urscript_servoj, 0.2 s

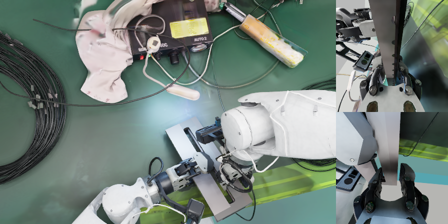R joints 40 -48 -75 -119 52 24 50, 163 -268 116, -51 5 -86, 10 -99 -12, 44. L joints 76 -87 -29 -71 149 5 28, 222 -231 79, 13 -99 -6, -48 -1 -87, 17. Camera 289 -50 853, 12 -15 -98, -27 -96 11
servoj([0.6950, -0.8344, -1.3058, -2.0731, 0.9069, 0.4218, 0.8762]) # right
rq_move(162) # right
servoj([1.3239, -1.5153, -0.5121, -1.2385, 2.5959, 0.0854, 0.4964]) # left
rq_move(219) # left

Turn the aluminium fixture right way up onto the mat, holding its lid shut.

servoj([0.6950, -0.8344, -1.3058, -2.0721, 0.9069, 0.4215, 0.8762]) # right
rq_move(163) # right
servoj([1.3231, -1.5178, -0.5094, -1.2321, 2.5970, 0.0888, 0.5019]) # left
rq_move(255) # left
